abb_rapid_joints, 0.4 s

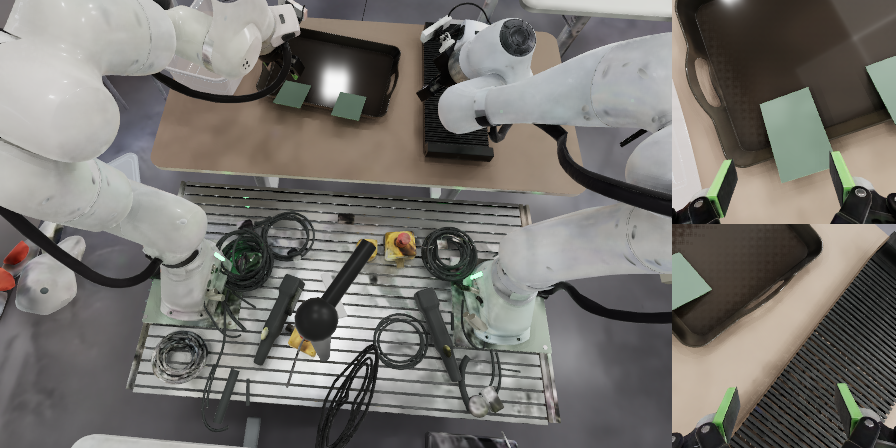R joints 20 -16 5 -156 2 172 -20, 465 -194 129, 47 20 -86, 65 -74 18, 84. L joints -16 -13 -7 -148 1 158 1, 484 207 128, 36 -13 -92, -40 -92 -3, 84. Camera -266 23 904, 38 1 -93, 7 -100 2
T_ROB_R: MoveAbsJ [20.5,-16.1,4.9,-156.4,2.2,171.6,-19.5], vmax, fine, tool0;
T_ROB_R: g_MoveTo 84.2;
T_ROB_L: MoveAbsJ [-15.7,-13.1,-7.3,-147.9,1.3,158.0,1.1], vmax, fine, tool0;
T_ROB_L: g_MoveTo 83.8;

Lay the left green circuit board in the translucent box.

T_ROB_L: MoveAbsJ [-14.1,-1.1,-9.8,-134.6,3.7,143.4,-9.7], vmax, fine, tool0;
